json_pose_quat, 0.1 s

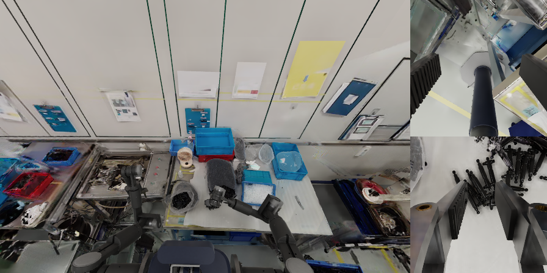R 476 -89 88, 40 2 -92, 2 -100 -1, 29. L 448 411 161, -6 -2 -100, 64 -77 -3, 74. Camera -49 -49 1315, 70 1 -71, 2 -100 1
{"right": {"position": [0.476, -0.089, 0.088], "rotation": [0.006, -0.979, -0.011, -0.204], "gripper": 0.029}, "left": {"position": [0.448, 0.411, 0.161], "rotation": [0.003, -0.939, -0.342, 0.032], "gripper": 0.074}}

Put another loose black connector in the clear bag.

{"right": {"position": [0.484, -0.135, 0.055], "rotation": [-0.002, -0.981, 0.015, -0.194], "gripper": 0.031}, "left": {"rotation": [0.004, -0.939, -0.343, 0.032]}}
